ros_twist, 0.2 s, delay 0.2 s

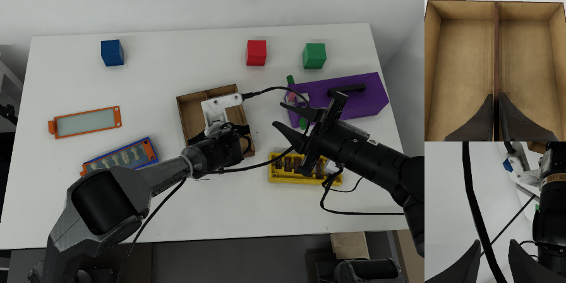R 258 -129 310, 61 75 -26, -69 34 -64, 28. L 347 -19 43, 52 6 -85, 18 -98 4, 5. Camera 0 -1 853, 37 -1 -93, -3 -100 0

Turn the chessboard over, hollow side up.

right_twist: {linear: {x: 0.000, y: 0.000, z: 0.000}, angular: {x: 0.00, y: 0.00, z: 0.00}}
right_gripper: {position: 0.029}
left_twist: {linear: {x: 0.000, y: 0.001, z: -0.020}, angular: {x: 0.00, y: -0.02, z: 0.00}}
left_gripper: {position: 0.000}
